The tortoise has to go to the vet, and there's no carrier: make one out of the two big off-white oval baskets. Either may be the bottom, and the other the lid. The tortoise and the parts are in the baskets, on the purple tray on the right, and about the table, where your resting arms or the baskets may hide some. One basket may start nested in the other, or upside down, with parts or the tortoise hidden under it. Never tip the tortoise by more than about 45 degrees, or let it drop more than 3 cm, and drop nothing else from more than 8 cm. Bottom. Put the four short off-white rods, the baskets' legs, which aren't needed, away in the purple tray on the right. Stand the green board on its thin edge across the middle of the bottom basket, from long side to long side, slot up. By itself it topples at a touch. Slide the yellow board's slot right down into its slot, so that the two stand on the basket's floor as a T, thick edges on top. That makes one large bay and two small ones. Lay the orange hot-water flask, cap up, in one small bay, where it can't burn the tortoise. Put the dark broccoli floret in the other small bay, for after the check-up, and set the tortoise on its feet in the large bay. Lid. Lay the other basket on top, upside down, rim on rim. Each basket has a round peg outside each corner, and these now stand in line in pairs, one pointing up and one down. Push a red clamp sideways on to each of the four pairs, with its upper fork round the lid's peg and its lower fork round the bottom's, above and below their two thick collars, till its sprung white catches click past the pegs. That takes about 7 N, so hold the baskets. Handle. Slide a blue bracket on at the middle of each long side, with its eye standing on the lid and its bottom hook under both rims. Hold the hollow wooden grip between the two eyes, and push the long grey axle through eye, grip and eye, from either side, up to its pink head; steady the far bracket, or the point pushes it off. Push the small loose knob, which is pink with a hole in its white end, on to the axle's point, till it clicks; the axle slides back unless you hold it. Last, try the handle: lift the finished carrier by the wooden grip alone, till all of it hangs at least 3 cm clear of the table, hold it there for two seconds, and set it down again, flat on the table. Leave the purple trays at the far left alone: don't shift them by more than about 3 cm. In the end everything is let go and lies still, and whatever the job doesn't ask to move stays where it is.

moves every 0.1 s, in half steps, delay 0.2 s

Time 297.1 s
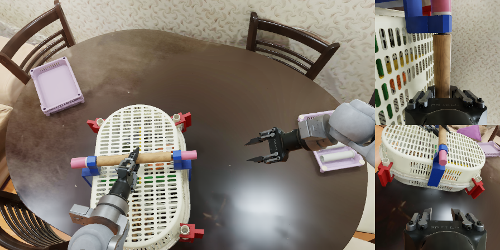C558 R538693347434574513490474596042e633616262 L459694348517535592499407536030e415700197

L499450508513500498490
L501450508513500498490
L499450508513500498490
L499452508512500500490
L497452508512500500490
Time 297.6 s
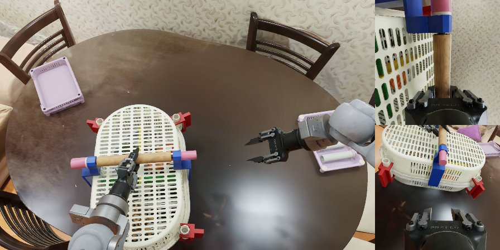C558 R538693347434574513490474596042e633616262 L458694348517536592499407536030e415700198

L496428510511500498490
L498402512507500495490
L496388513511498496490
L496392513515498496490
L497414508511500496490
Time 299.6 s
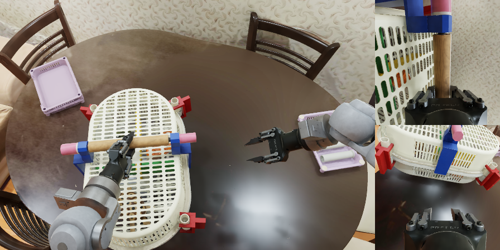C558 R538693347434574513490474596042e633616262 L458674349518539590495409541030e413701215

L497456504512498500490
L497458504512498500490
L499458504511500498490
L500500500500500500490
L500500500
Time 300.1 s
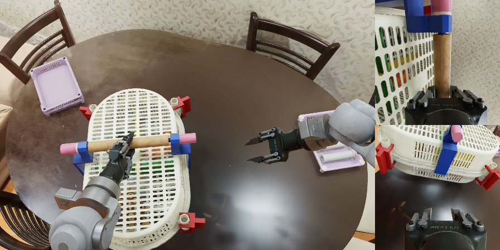C558 R538693347434574513490474596042e633616262 L458674350518539590496409540030e413701215

L500488502
L497462506511500498490
L497458506511500498490
L495460505510500500490
L495460505510498500490
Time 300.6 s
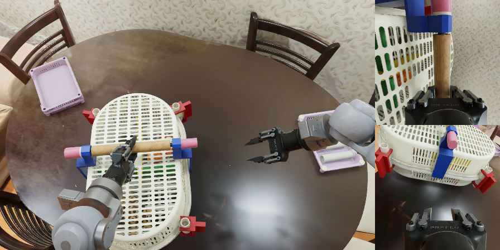C558 R538693347434574513490474596042e633616262 L459679349519543588496411544030e413701214

L495460505510498500490
L497458506510500500490
L499460506510500500490
L497458506510500500490
L497458508510498500490
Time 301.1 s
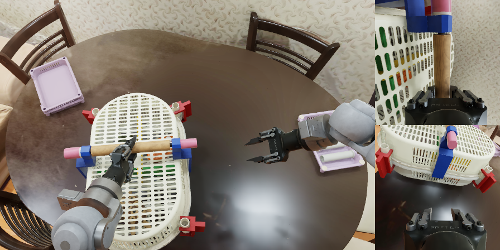C558 R538693347434574513490474596042e633616262 L459680349519543588496411545030e413701214

L497458508511498498490
L497458506513500498490
L497458506512500500490
L495460507510498500490
L495460505510498500490
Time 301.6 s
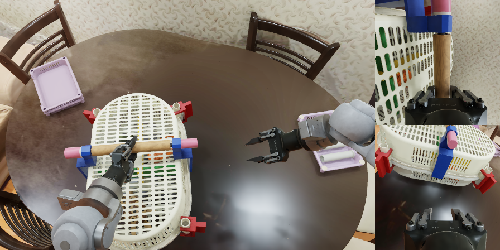C558 R538693347434574513490474596042e633616262 L459679349519543588496410544030e413701214

L499458506510500500490
L499458506510500500490
L499458506510500500490
L499458506511500498490
L499458506511500498490
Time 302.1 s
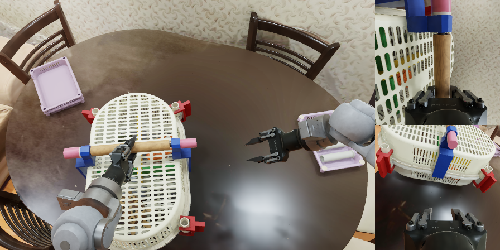C558 R538693347434574513490474596042e633616262 L458680349518543588496411545030e413701214

L497458508512498500490
L495458507512498500490
L499458506511500498490
L499460506511500498490
L497458506510498500490
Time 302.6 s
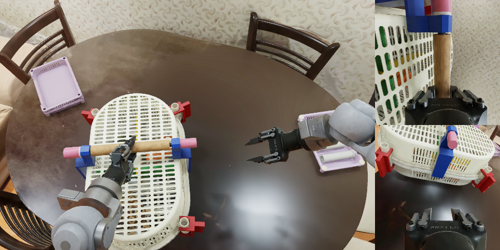C558 R538693347434574513490474596042e633616262 L459680349519543588496411545030e413701214

L495458507510498500490
L497458506510500500490
L499458506512500500490
L497458508512500500490
L497458508510498500490
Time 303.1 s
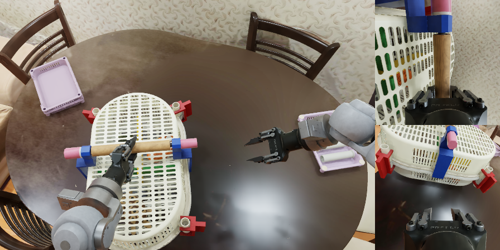C558 R538693347434574513490474596042e633616262 L459680349518544588496411545030e413701214

L497468506511498498490
L497474506511500498490
L497486504510500500490
L493490505510498502490
L495496505510498502490
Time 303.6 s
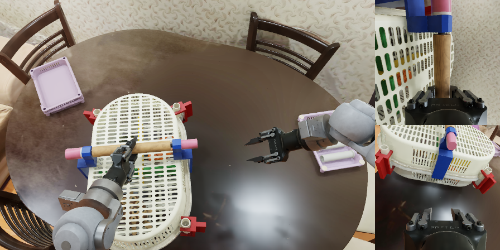C558 R538693347434574513490474596042e633616262 L459682349519543588496410544030e413701212

L497502506510500500490
L499506504510500500490
L497506504508500501490
L497504504508500501490
L497502506510500502490
